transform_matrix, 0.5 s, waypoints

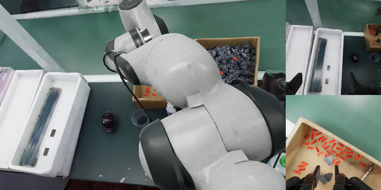R 674 19 60, 1 -2 -100, 55 -84 2, 33. L 352 368 396, 49 0 -87, 3 -100 1, 89. Camera 153 -195 866, 45 28 -85, 13 -96 -25
right matrix: 0.838 0.546 0.005 0.674 0.546 -0.838 -0.016 0.019 -0.005 0.016 -1.000 0.060; gripper: 0.033
left matrix: 0.871 0.026 0.490 0.352 0.029 -1.000 0.001 0.368 0.490 0.014 -0.872 0.396; gripper: 0.089

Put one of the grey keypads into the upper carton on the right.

right matrix: 0.857 0.516 0.001 0.678 0.516 -0.857 -0.003 0.022 -0.001 0.003 -1.000 0.017; gripper: 0.034
